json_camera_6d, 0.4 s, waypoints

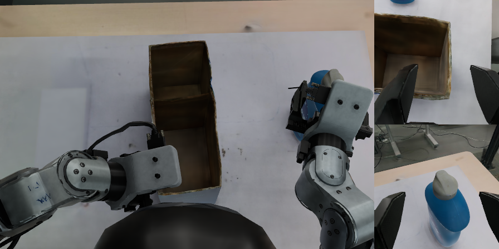R 213 -44 631, 28 -69 67, 95 31 -7, 74. L -19 89 609, 69 16 71, 14 93 -34, 54. Camera 784, 0 -34 -94
{"right": {"position": [0.213, -0.044, 0.631], "rotation": [0.157, -0.655, -0.740, 0.947, 0.311, -0.074], "gripper": 0.074}, "left": {"position": [-0.019, 0.089, 0.609], "rotation": [0.710, -0.332, -0.621, 0.137, 0.930, -0.341], "gripper": 0.054}}

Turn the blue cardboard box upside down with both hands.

{"right": {"position": [0.187, -0.023, 0.627], "rotation": [0.154, -0.690, -0.707, 0.970, 0.243, -0.026], "gripper": 0.075}, "left": {"position": [-0.038, 0.079, 0.595], "rotation": [0.699, -0.369, -0.612, 0.154, 0.914, -0.375], "gripper": 0.055}}
